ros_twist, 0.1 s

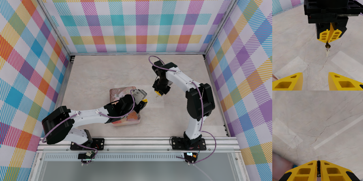R 298 -141 114, -4 7 -100, -66 -75 -2, 4. L 234 -33 166, 63 -65 -43, -73 -69 -2, 31. Camera -167 -3 959, 50 1 -87, 0 -100 -1

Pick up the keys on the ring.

right_twist: {linear: {x: 0.022, y: -0.012, z: 0.037}, angular: {x: -0.01, y: 0.02, z: -0.09}}
right_gripper: {position: 0.000}
left_twist: {linear: {x: 0.029, y: -0.101, z: -0.015}, angular: {x: -0.02, y: -0.02, z: 0.00}}
left_gripper: {position: 0.031}
